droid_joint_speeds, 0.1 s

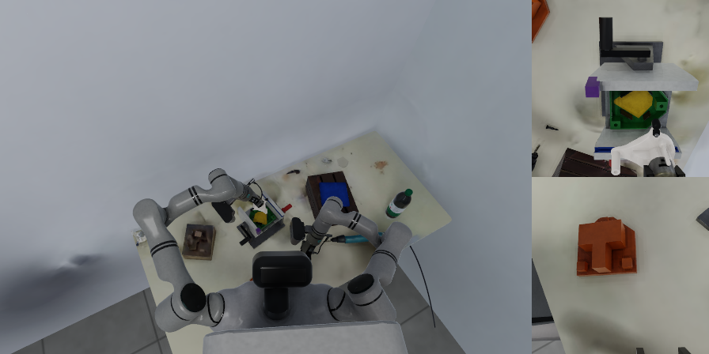R joints 46 84 -123 -95 -97 -90 148, 235 -135 93, -20 21 -96, 98 -3 -21, 40. L joints -74 -72 125 87 94 71 -10, 421 33 249, 29 -36 -89, 81 59 3, 24. Camera -146 48 1287, 54 -4 -84, -4 -100 2

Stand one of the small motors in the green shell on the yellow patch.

[0.00, 0.00, 0.00, 0.00, 0.00, 0.00, 0.00, 0.38, 0.09, -0.24, 0.16, -0.12, 0.23, -0.24, 0.02, 1.00]
